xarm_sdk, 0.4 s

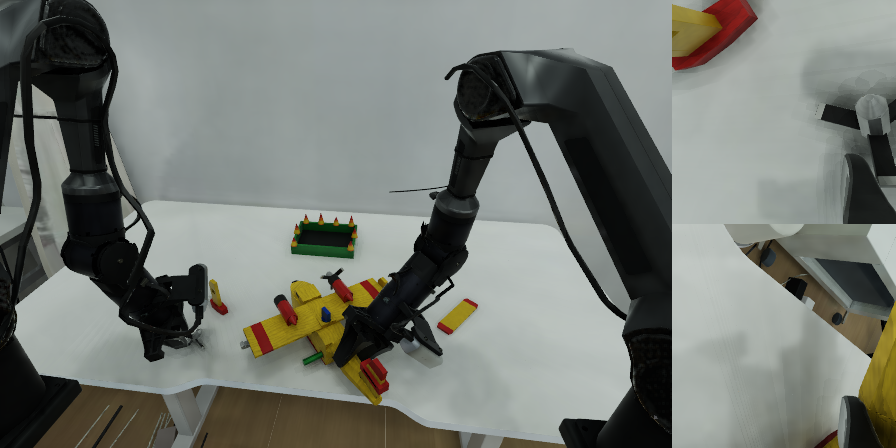R 180 -39 43, -40 58 -71, -41 58 71, 30. L 206 252 32, 25 -11 -96, -92 -35 -20, 24. Camera -175 -57 511, 85 9 -52, 11 -99 0
right.set_servo_cartesian([180.0, -39.2, 42.6, 135.0, 0.4, -144.9])
right.set_gripper_position(255)
left.set_servo_cartesian([205.9, 252.3, 32.3, -168.2, -11.1, -71.4])
left.set_gripper_position(205)

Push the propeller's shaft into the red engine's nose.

right.set_servo_cartesian([180.0, -39.3, 42.5, 135.0, 0.4, -144.9])
right.set_gripper_position(0)
left.set_servo_cartesian([208.2, 252.2, 32.4, -167.5, -11.3, -71.7])
left.set_gripper_position(206)
